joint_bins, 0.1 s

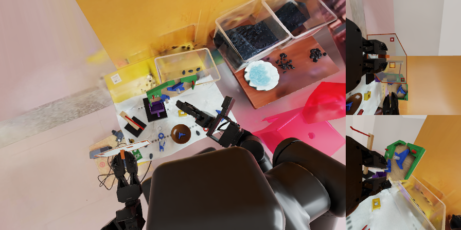R joints 40 -2 -4 -141 -66 31 -11, 363 -124 196, 88 35 -33, -8 -57 -82, 30. L joints 25 70 -54 -126 4 -37 63, 261 185 236, 98 -20 0, -20 -98 0, 12. Camera 158 26 900, 24 -13 -96, -45 -89 1

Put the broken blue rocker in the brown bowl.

128 128 132 131 128 123 131 91 128 128 128 128 128 128 128 0
